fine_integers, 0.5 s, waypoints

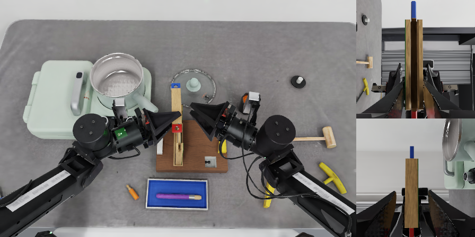R 314 -40 261, 49 87 -1, 0 -1 -100, 36. L 295 6 262, 43 -90 0, 0 0 100, 18. Camera 8 12 849, 44 -2 -90, 1 -100 3
31403,-4011,26136,-15396,4005,-4067,3596,29467,596,26160,15468,3520,3489,1776

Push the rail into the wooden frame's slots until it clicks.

33314,-862,26229,-15291,4054,-3982,3798,29473,599,26188,15464,3524,3477,0
